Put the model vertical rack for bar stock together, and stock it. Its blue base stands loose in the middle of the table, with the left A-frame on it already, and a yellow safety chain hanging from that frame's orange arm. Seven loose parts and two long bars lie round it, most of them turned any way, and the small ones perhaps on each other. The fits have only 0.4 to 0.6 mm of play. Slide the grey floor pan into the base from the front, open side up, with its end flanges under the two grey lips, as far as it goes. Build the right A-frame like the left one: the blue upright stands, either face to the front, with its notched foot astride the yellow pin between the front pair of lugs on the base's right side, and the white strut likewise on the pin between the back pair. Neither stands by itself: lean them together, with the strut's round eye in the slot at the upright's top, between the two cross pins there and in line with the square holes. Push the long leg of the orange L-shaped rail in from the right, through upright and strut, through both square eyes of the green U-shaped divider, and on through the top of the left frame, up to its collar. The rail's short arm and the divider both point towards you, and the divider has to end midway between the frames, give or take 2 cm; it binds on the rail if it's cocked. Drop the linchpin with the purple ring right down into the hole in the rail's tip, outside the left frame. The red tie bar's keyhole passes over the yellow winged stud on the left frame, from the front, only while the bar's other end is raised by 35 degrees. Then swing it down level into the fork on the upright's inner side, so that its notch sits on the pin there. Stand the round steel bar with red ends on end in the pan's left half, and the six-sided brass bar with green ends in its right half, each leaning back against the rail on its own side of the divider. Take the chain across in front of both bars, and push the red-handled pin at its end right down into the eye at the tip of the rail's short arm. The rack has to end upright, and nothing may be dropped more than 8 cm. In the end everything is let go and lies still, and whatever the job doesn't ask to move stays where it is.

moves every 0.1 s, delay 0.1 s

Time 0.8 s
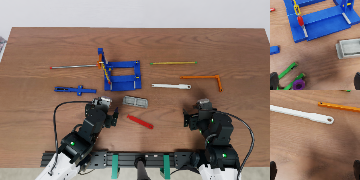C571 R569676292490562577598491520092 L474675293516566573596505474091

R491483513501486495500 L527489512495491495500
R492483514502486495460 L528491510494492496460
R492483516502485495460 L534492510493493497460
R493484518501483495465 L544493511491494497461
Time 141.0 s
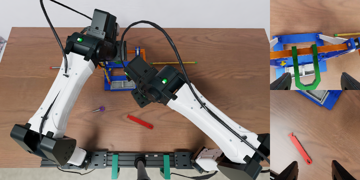C571 R510649296488597522580497559041 L487637337523584548597477494060

R514549480489484482500
R515542484491486484500
R514544484490485484500
R513546482490484484500
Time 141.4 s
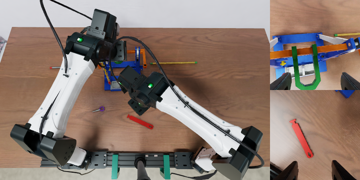C571 R509659290494599511570496571041 L487637337523584548597477494060

R514542484491486484500
R515545482490485484500
R515546482491483484500
R516541484492486485500
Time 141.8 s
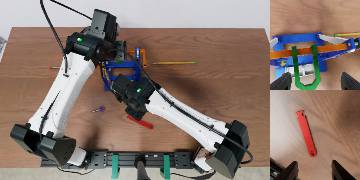C571 R507668284500600503559498581041 L487637337523584548597477494060

R518541485492487486500
R520539489493488487500
R521539488494489487500
R522537489494490487500
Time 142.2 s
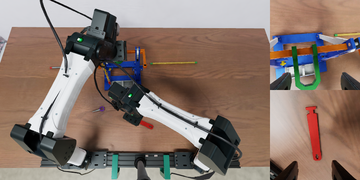C571 R505677280504600497549501587041 L487637337523584548597477494060

R522532493496493488500
R522529497498495490500
R523527498498496490500
R524525498498497490500
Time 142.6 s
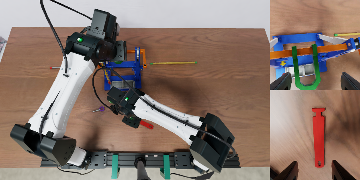C571 R504683278505600495544503590041 L487637337523584548597477494060

R523525498498497489500
R524525498499498489500
R524525498499498490500
R525523498499498490500
